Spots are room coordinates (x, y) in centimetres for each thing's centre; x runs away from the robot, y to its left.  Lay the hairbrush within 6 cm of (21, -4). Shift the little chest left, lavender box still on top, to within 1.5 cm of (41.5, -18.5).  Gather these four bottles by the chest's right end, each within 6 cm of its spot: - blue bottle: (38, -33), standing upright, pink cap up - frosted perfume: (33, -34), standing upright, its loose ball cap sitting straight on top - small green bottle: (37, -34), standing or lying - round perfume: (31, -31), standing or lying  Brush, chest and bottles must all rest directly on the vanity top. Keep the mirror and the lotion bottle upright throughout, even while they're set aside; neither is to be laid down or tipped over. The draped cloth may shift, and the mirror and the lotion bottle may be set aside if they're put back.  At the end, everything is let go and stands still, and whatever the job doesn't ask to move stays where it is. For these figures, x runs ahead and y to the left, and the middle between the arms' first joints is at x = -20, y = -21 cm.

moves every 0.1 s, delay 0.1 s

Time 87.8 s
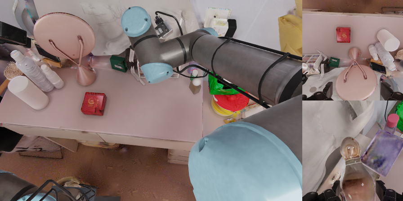C564 R499661378517591537553524419067 L415587330504588547400501507087

R500499500500500500460
R500499500500500500460
hold
R500499500501500500460
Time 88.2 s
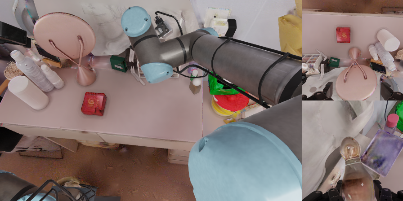C564 R499661378517591537553523419053 L415587330504588547400501507087

R500499500501500500460
R499491499501500501460
R498483498500500500460
R497474496
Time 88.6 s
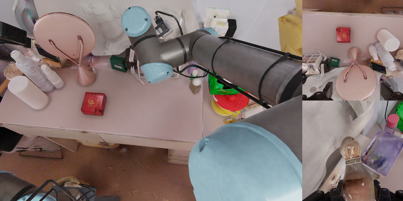C564 R499659378517591538553524419053 L415587330504588547400501507087

R496468495
R496468496
R497471496
R498480497
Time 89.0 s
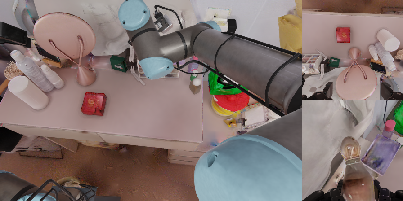C564 R499652377517591537553524419053 L415587330504588547400501507087

R498487498
R499493499
R499496499
R499498500
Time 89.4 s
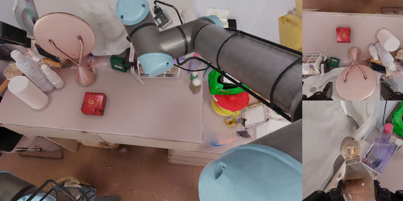C564 R498650377517591537553524419053 L415587330504588547400501507087

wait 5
R505501489500496500490
R509502479500493500490
R518504458500485500490
R526506442500479500490
